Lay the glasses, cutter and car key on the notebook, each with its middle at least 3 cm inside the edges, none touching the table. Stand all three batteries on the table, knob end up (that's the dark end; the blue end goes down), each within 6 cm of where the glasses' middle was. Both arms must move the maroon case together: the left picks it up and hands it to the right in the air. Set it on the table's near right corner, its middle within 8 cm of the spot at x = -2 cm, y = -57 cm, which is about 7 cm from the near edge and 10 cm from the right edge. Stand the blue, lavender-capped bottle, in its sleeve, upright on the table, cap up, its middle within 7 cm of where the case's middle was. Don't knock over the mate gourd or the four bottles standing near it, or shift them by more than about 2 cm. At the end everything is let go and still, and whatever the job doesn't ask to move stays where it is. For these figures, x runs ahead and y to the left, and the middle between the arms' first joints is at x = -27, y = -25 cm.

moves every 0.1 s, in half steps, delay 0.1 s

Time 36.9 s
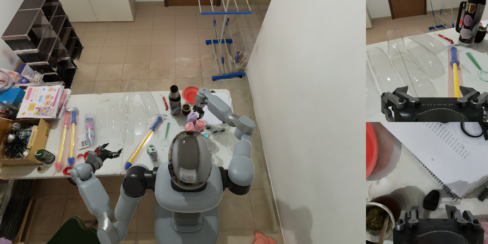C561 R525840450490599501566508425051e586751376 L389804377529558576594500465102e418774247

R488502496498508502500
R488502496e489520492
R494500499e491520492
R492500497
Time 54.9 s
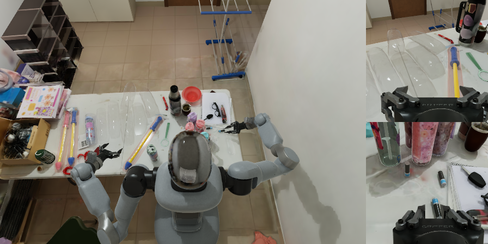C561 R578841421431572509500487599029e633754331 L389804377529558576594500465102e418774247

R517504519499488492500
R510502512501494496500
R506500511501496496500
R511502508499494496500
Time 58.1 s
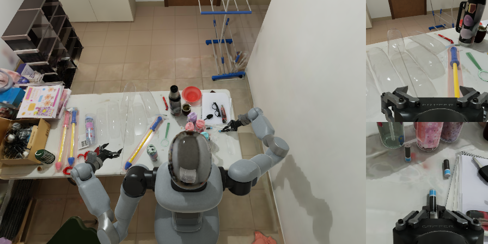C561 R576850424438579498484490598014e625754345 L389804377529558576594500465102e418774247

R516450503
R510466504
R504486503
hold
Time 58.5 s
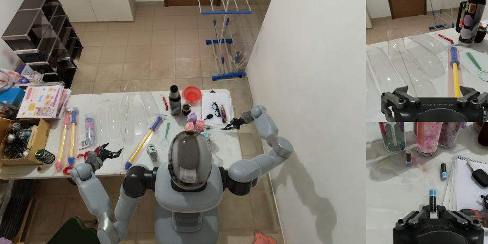C561 R579843425438579499485489598014e628751343 L389804377529558576594500465102e418774247

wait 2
R495498495507494495490
R490498488514486490490
R483500479520480487490
R480502474523478485490
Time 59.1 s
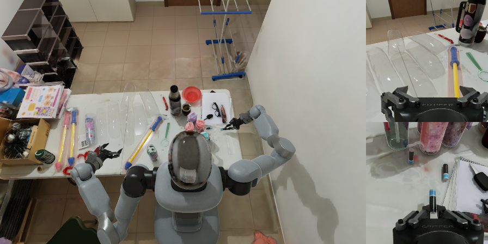C561 R578843424443582501478483596014e630749340 L389804377529558576594500465102e418774247

R478500470525476486490
R476498472525474484490
R476500470525474484490
R474498474525476486490
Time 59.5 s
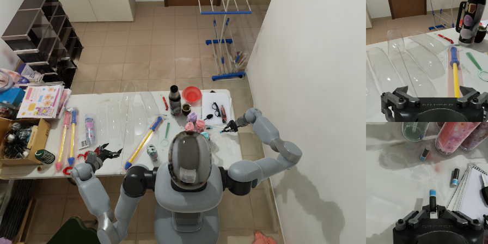C561 R576843420453588508459470586014e635745334 L389804377529558576594500465102e418774247

R476500470523476485490
R474498472523476483490
R474498472525476484490
R474498472525476486490
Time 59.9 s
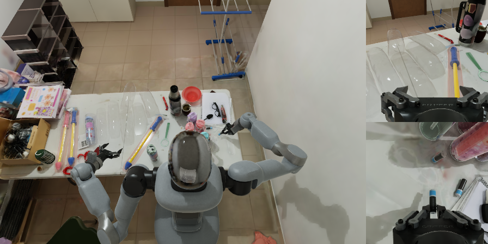C561 R572842416462591518442462572014e639742329 L389804377529558576594500465102e418774247

R476500470523476485490
R476498472523476485490
R474498472525476486490
R476498472525476486490
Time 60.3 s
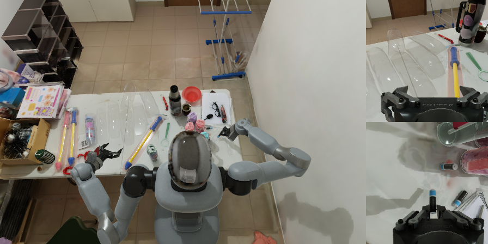C561 R569842413470591529426458553014e641740324 L389804377529558576594500465102e418774247

R475498470523476485490
R476498474523476483490e503504478
R474498474523476483490e503506478
R474498474523478485490
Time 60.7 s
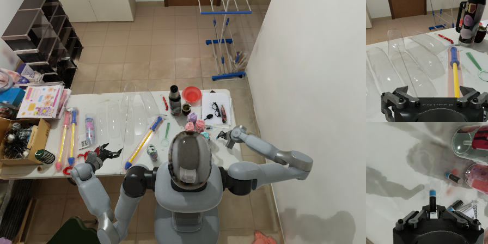C561 R566841409476588541413461531014e642739320 L389804377529558576594500465102e418774247

R474496474523476485490
R474498472523476485490
R476498474523476485490
R476498472523476485490
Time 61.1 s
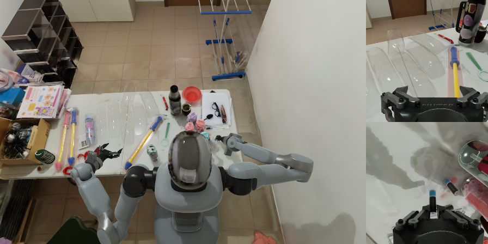C561 R562839406478581554405469509014e643739317 L389804377529558576594500465102e418774247

R476498474523478485490
R476500472521478485490
R478504474521476485490
R478504474523476485490
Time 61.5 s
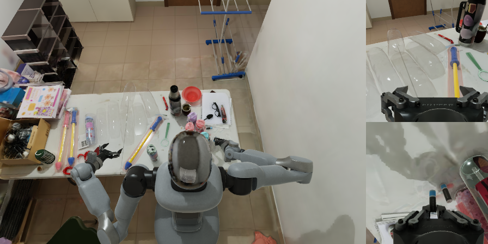C561 R558837403478573565403481488014e643740315 L389804377529558576594500465102e418774247

R478508474523478485490
R478514474521478485490
R485522479516482486490
R494528485512486490490
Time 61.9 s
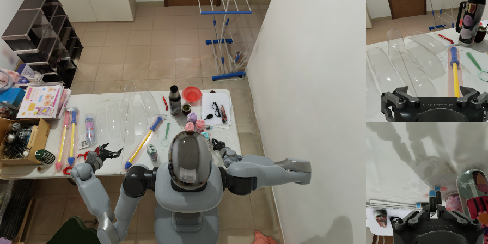C561 R554837400474564572405494471014e643742315 L389804377529558576594500465102e418774247

R498528489505494495490
R501526494e495518493
R498514498500500500517e497512491
R500506498500500500517
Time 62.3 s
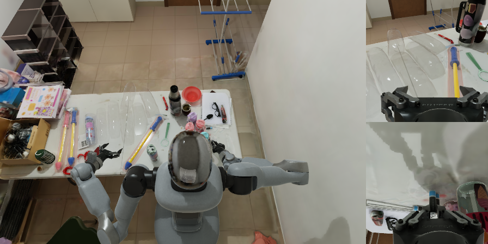C561 R553842399473561574406501466015e641745314 L389804377529558576594500465102e418774247

R498502498500498500514
hold
hold
hold
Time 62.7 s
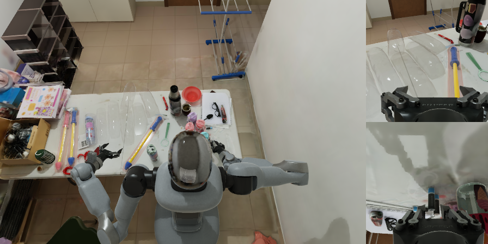C561 R553842399473561574406501465029e642745314 L389804377529558576594500465102e418774247

hold
R503486494
R504470490
R502452488
R502440488
R499458496
